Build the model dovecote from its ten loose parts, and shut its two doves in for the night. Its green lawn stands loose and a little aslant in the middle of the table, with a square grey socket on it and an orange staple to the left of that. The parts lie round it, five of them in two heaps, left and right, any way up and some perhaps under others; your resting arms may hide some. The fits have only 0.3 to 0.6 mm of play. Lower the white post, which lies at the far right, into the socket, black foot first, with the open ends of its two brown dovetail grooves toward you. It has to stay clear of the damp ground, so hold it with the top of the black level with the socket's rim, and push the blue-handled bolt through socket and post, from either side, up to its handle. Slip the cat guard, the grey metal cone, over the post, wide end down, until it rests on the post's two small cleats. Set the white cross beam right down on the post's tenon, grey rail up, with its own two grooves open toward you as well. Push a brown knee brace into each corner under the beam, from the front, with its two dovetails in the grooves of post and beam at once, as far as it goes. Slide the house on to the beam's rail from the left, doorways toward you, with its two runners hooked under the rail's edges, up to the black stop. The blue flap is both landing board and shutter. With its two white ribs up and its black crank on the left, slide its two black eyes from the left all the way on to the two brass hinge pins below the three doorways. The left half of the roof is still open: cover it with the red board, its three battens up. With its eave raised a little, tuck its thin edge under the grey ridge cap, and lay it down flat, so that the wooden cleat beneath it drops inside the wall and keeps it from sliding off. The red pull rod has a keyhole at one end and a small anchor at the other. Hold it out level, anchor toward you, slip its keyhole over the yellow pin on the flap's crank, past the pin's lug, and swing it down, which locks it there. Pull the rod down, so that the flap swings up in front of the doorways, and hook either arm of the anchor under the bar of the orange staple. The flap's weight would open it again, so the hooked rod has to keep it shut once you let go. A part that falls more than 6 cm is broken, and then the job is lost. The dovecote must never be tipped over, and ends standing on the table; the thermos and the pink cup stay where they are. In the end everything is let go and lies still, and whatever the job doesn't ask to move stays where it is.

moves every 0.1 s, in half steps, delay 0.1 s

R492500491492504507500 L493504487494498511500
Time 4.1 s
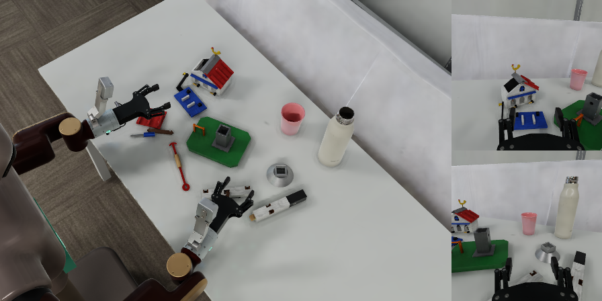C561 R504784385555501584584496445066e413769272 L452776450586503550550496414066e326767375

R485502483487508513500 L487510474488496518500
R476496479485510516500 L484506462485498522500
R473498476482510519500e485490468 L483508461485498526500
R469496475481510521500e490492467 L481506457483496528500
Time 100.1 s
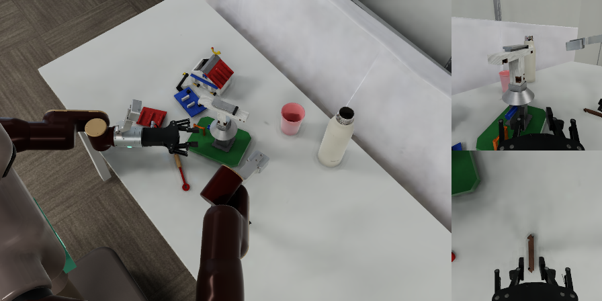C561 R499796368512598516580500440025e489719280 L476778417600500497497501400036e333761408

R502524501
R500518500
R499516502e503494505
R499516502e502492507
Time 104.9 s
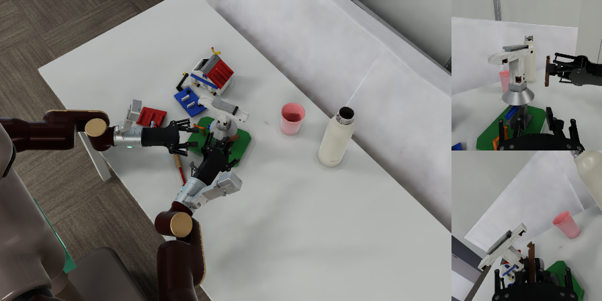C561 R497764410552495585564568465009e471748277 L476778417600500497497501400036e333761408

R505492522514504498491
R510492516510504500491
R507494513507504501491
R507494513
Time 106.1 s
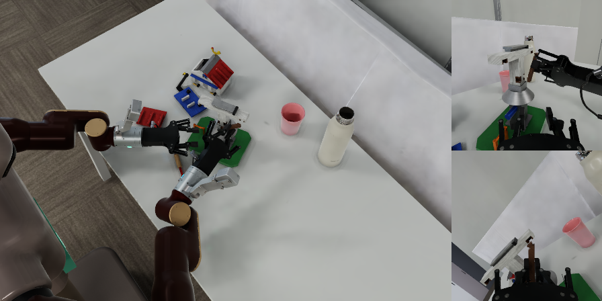C561 R498764417554488583563571469009e467753286 L476778417600500497497501400036e333761408

R504492501
R503496500
R503496500
hold
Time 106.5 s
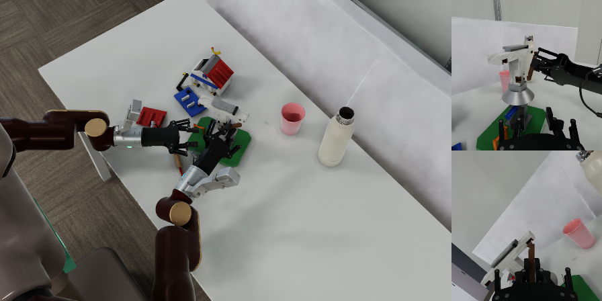C561 R498763417554487583563571469009e467753286 L476778417600500497497501400036e333761408

hold
hold
hold
R502502504
R503502505
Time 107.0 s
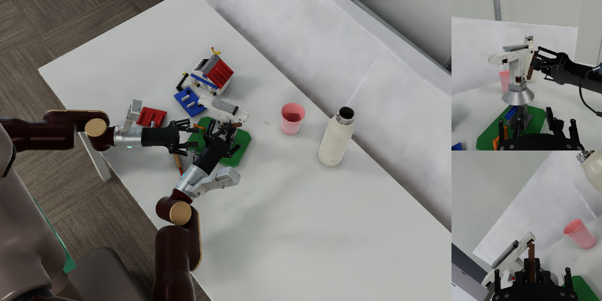C561 R499763417554487583563571470009e467753286 L476778417600500497497501400036e333761408

R504502508500500503491
R504502508
R502500507
R503500505
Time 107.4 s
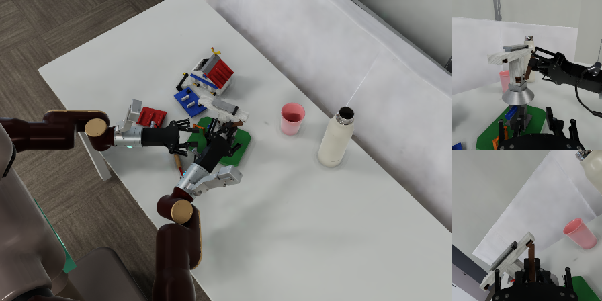C561 R499763418555488583562572470009e467753287 L476778417600500497497501400036e333761408

R502500504
R502500504
R501500506
R501500506
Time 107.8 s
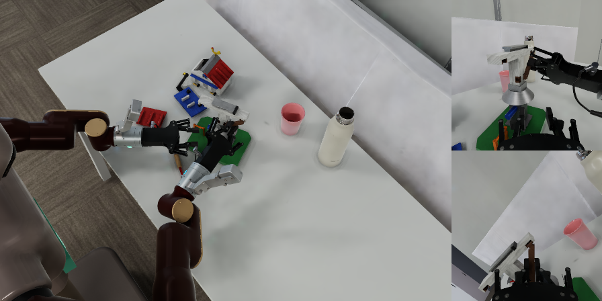C561 R500763419555488583562572470009e467753288 L476778417600500497497501400036e333761408

R502500507
R504500508
R503500510
R500500500
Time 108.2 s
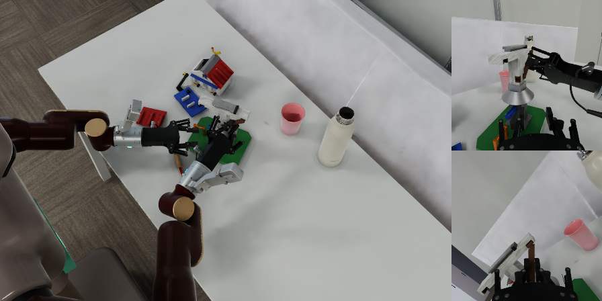C561 R501763420555487583562572469009e467753289 L476778417600500497497501400036e333761408

R500500500
hold
hold
hold
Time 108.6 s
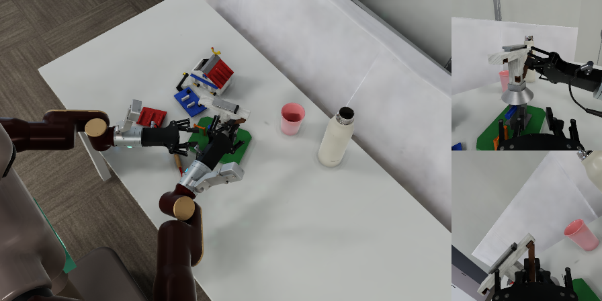C561 R501763420555488583562572470009e467752289 L476778417600500497497501400036e333761408

hold
R498500499497496500491
R500500500
R499500502498496499491
R501500506
R502500507
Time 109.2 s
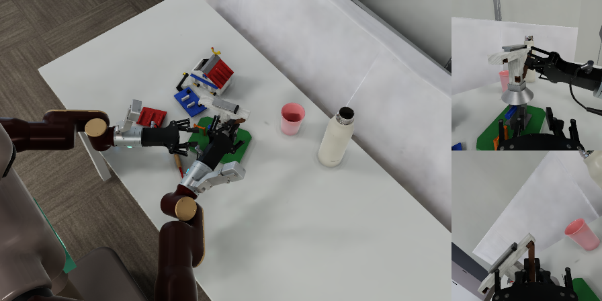C561 R501763420553488584563572470009e468752288 L476778417600500497497501400036e333761408

R502500507
R502500507
R502500507
R502500507
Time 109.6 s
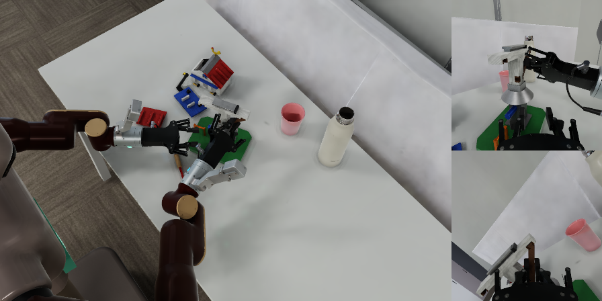C561 R501763421553488584563571470009e468752289 L476778417600500497497501400036e333761408

R500500500
R500500500
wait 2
R498500499500500500514
R498500499500500500514
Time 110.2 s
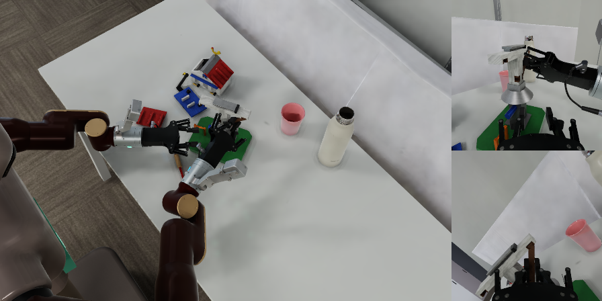C561 R501763422553488584563572470011e468752290 L476778417600500497497501400036e333761408

R497500498500500500511
R498502496
R498502496
R500502497
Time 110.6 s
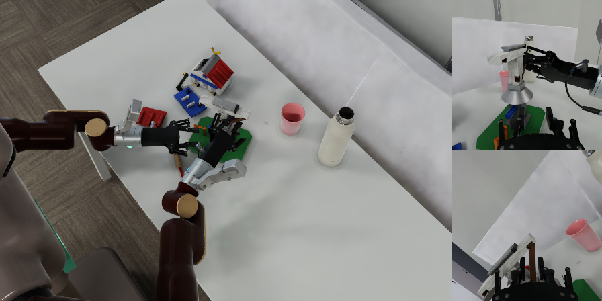C561 R501762421553488584563572470021e468752289 L476778417600500497497501400036e333761409

hold
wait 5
R490504484 L488508508500502513488
R481506469 L476516517501502524488
R475508465 L466516524503502528492
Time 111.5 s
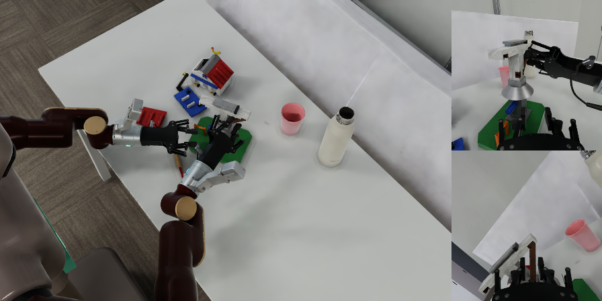C561 R500762418553488584563571470021e468752287 L474781419600509496496501400026e330758411

R475508465 L463518524502504532500
R485506480 L460520527503504535500
R494504495 L460518527504504534500
L463516527504504534500
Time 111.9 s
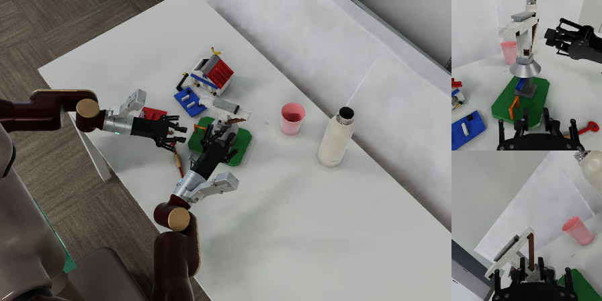C561 R497763414553488584563572470021e468752282 L465787424593535494493501400024e325751418

L465514528504504534500
L465514528504504534500
L465516528502504532500
L481506518502502520500
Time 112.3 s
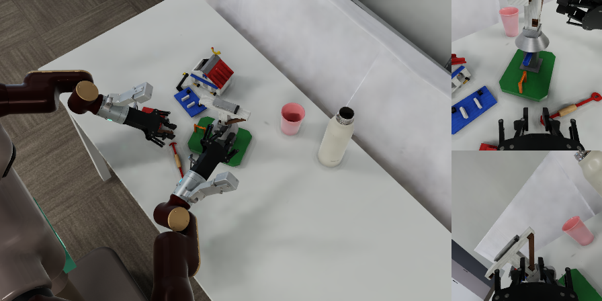C561 R496763414553488584563572470021e468752282 L457792430581558493490501400024e324745424

L483504515503502515500
L480510512501504518500
L482508516502502517500
L487508513502500514500
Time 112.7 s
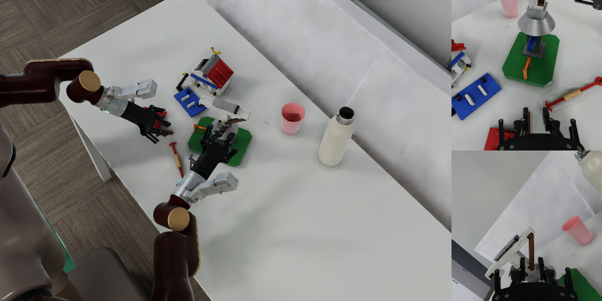C561 R496763414553488584563572470021e468752282 L453793433573568493488501401024e325742428

L488508508501502511500
L490506510500502510500
L488506511500500510500
L490506510501500508500
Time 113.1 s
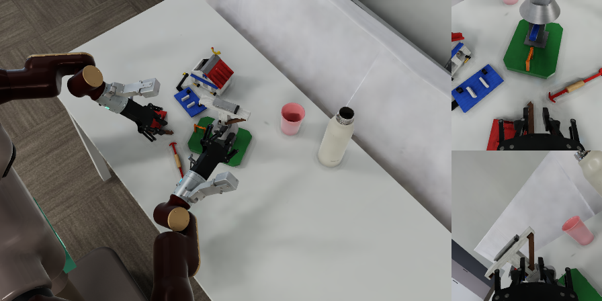C561 R496763414553488584563572470021e468752282 L450795434567574492488501401024e327741429

L491506508503502510500
L492504507501500508500
L498500506
hold
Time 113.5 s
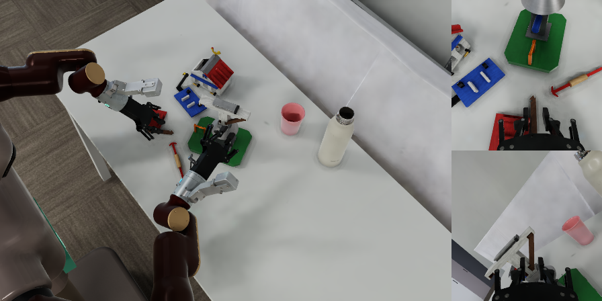C561 R496763414553488584563572470021e468752282 L449796435563577492487501401024e328740430

hold
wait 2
L508510499
L514518498
L517518495
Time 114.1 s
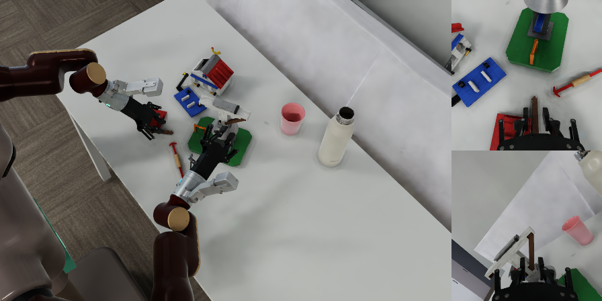C561 R496763414553488584563572470021e468752282 L450798436563577492488500401024e329741430

L512512497501500498500
L510510497
L508512499
L510512497
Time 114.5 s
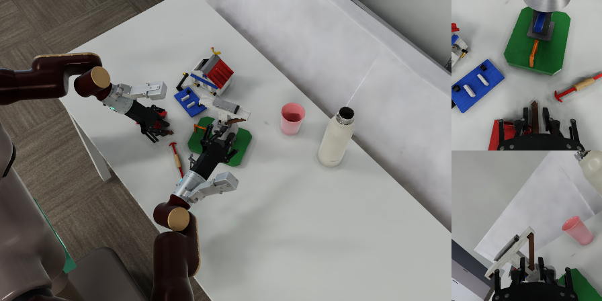C561 R496763414553488584563572470021e468752282 L452800436564577493488501401024e331743430

L510510497
L507508498498500499494
L506506499500500500494
L504504498500502500492
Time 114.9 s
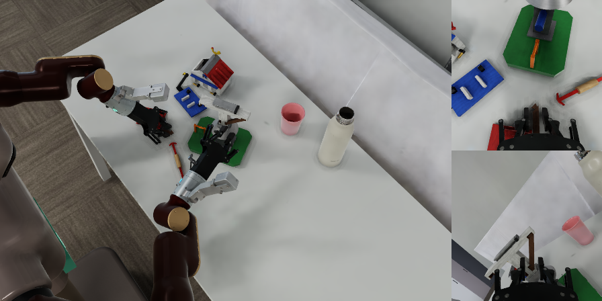C561 R496763414553488584563572470021e468752282 L453802436564577493488501401020e332744429

L504502498500502500495
L503500500500500500482
L501500498500500500484
L501500498500500500491
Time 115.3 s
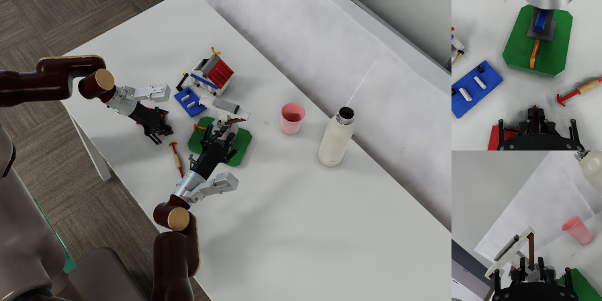C561 R496763414553488584563572470021e468752282 L454802435564577492487501401009e333744429

L501500498500500500491
L501500498500500500491
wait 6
L500492500
L500484500
L501474498
L498468499
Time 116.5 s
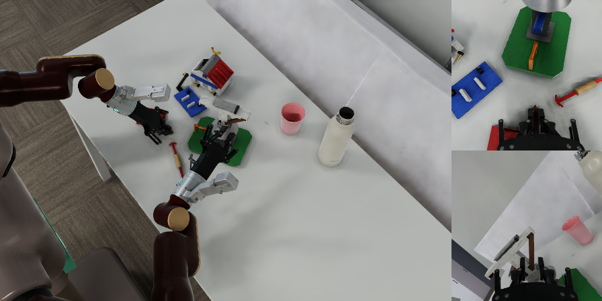C561 R496763414553488584563572470021e468752282 L454800435563577492487501401010e332744429

L489472491
L478478485
L466494473
L462502467
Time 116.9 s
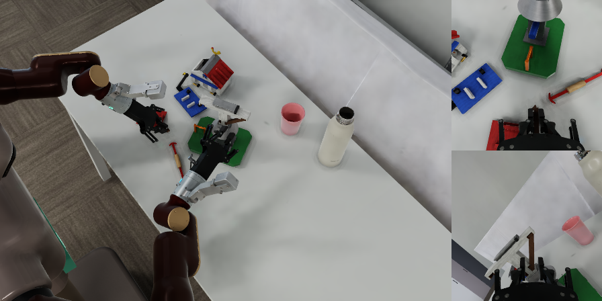C561 R496763414553488584563572470021e468752282 L450795432564577493488501401010e329742429

L473504476
L479506481
L480510484
L478512480
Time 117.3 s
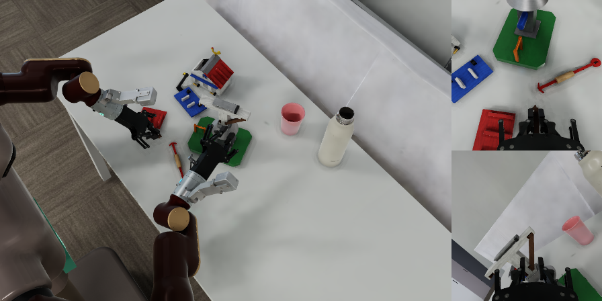C561 R496763414553488584563572470021e468752282 L445797428564577493487501401010e324741428

L483508486
L489508491
L492510494
L492512494
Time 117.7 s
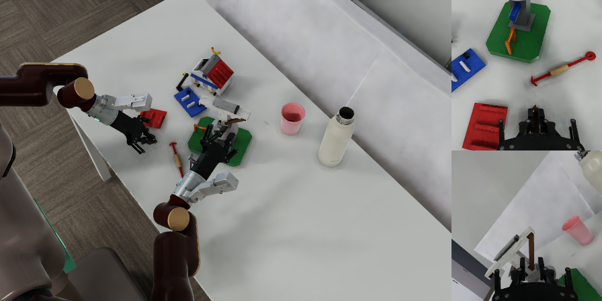C561 R496763414553488584563572470021e468752282 L443799426564577493487501401010e321740427

L494510495
L497512498
L497514500
L497510500
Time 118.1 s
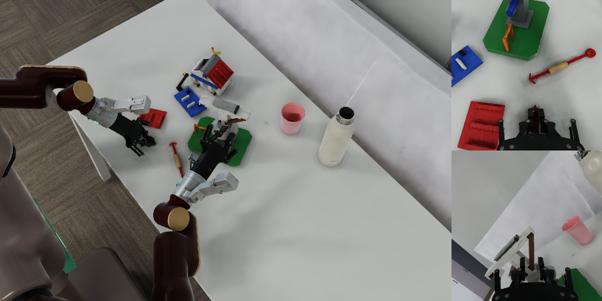C561 R496763414553488584563572470021e468752282 L442801425564577493487501401010e320741426

L498506499
hold
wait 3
L498500499500500500514
L498498499500498500514
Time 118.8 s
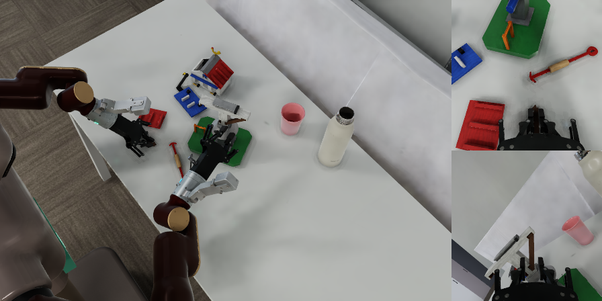C561 R496763414553488584563572470021e468752282 L442802425564577493487501401011e320741426

L498496499500498500511
L498496499
hold
hold
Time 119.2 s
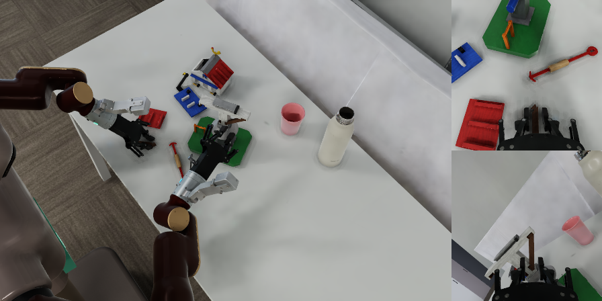C561 R496763414553488584563572470021e468752281 L442801425564577493488501401022e319740426

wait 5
R500504497495492493500 L492488501
R499508494492482488500 L483476502
R505510491488478483500 L475472506
R505510491486476482500 L471472505
R506510492485474480500 L462484506
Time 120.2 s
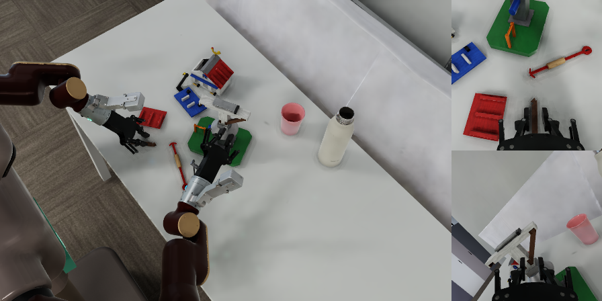C561 R495765413537490592575562476021e472748277 L437796426564577493488501401022e315735427

R507510491486474479500 L454498507501502498500
R509510489486474479500 L469506504
R507514491485472478500 L487506500
R507512491485472478500
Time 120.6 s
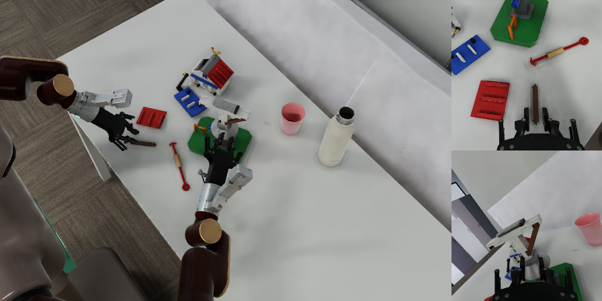C561 R495768412516496599587548488021e477741274 L431796427564577493488502401022e310728428

R510510490485474478500
R509510489485472478500
R509510492486472479500
R510510490486474479500e514480508
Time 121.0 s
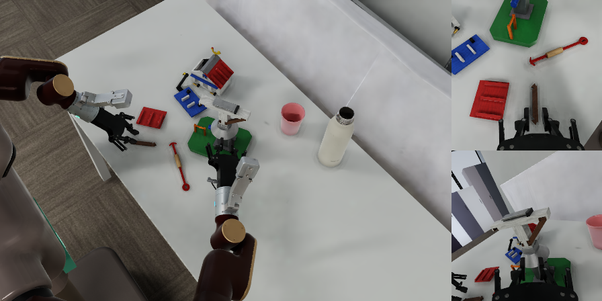C561 R495771410494506600594534503021e481735273 L431796427564576493488501401022e310728428

R509512492485474478500e513482513
R512508492486474479500
R511504493486472479500
R507510495486472479500
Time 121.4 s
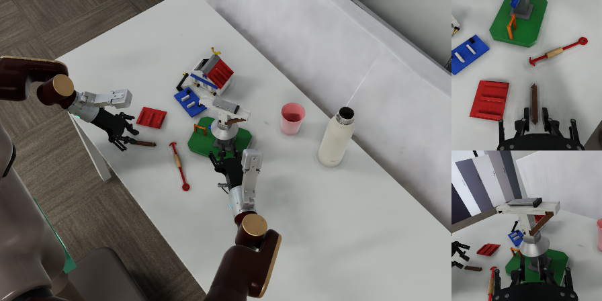C561 R495774407475520595596520521021e484731277 L431796427564576493487501401022e310728428

R507510495486472479500
R505510494486472479500
R508508493486474479500
R507504498492486488500
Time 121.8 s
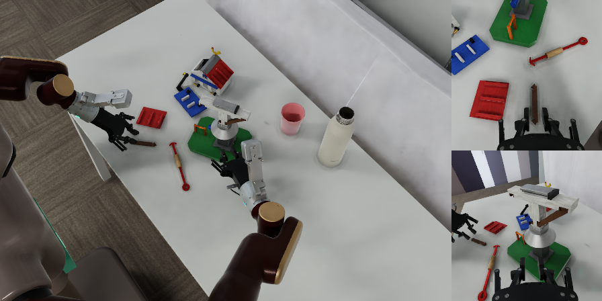C561 R495777405460534585592509539021e486726283 L431796427564576493487501401022e310728428

R506504499492486488500
R501512493488476483500
R505506497489476481500
R507506498490480484500
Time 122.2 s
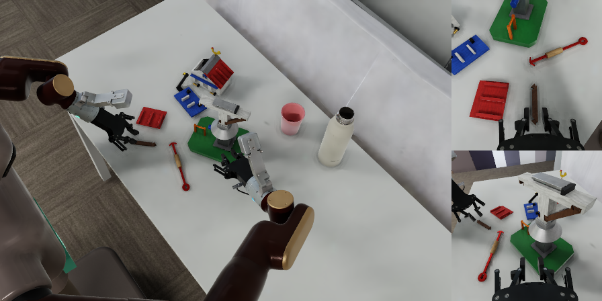C561 R496779404453545576586503551021e487723289 L431796427564576493487501401022e310728428

R503504500493490492500
hold
hold
hold
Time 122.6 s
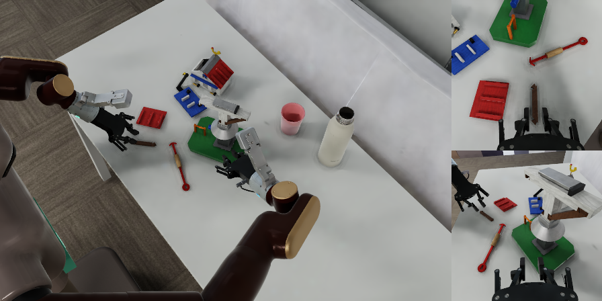C561 R496779404451548573584502555021e488721293 L431796427564576493487501401022e311729427

hold
L507508498
L512516497
L510512497
L508510499
L510512500
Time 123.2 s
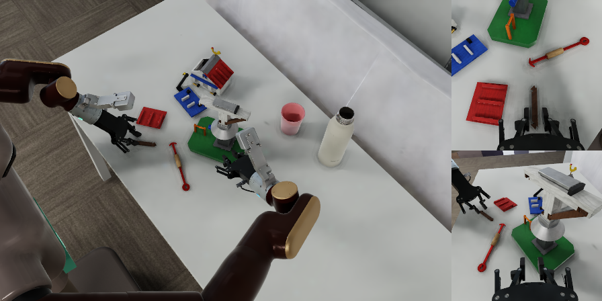C561 R496779404451548573584502555021e488721293 L433798427564576493487502401022e312732427

L510514497497502500500
L508510499
L510510500
L510510497
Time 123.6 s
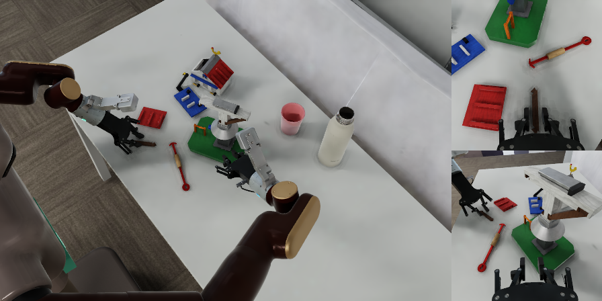C561 R496779404451548573584502555022e488721293 L435800426564576492486501401022e314734427

L507508498
L506506499
L503504500500500500492
L503504500500500500492
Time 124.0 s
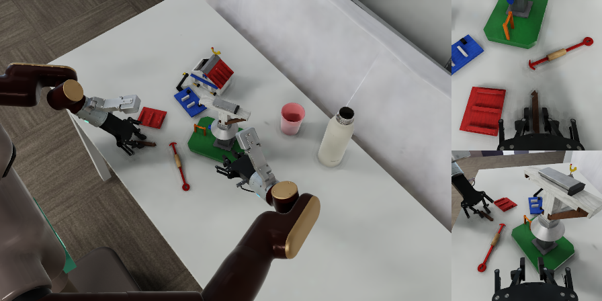C561 R496779404451548573584502555022e488721293 L436801426564576492486501401020e315735426

L502502501502500501480
L501502498500500500484
L501500498500500500491
L501500498500500500491
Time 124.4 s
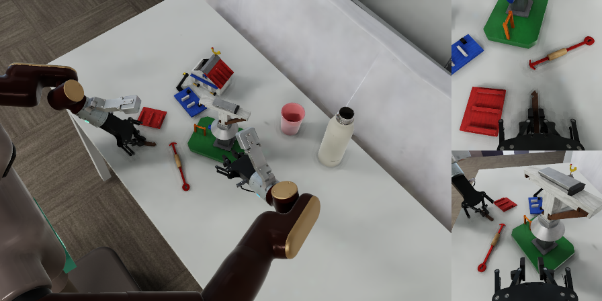C561 R496779404451548573584502555022e488721293 L436802426564576492486501401009e315735427

L501500498500500500491
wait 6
L500488500
L502476501
L509466502508504499491
L514464501514506501491
L521466496522510502491
